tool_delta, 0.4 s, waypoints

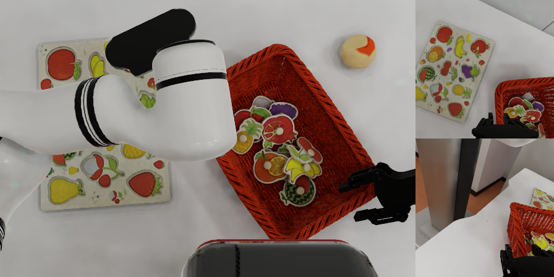R 214 768 33, -72 67 -19, -50 -31 81, 46. L -21 706 134, -1 100 5, 92 -1 39, 24. Camera 851, -2 99 17, 100 2 0

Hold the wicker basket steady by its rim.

R498501502501500500490 L501521501499505459499
